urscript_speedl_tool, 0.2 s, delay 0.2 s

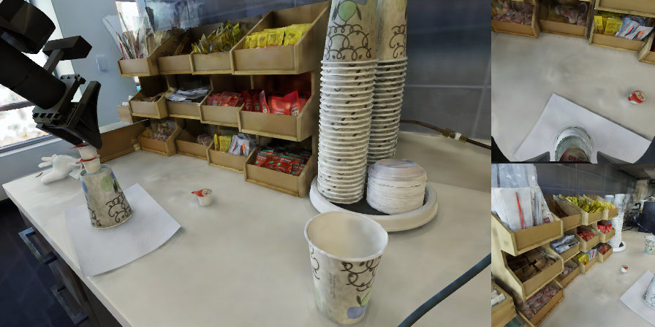R -323 145 509, 30 74 60, 90 0 -44, 55. Camera 320, -4 39 92, 100 10 0

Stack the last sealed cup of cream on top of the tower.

speedl(in_tool([0.038, 0.063, 0.080, -0.40, 0.02, 0.49]), a=5)
rq_move(68)
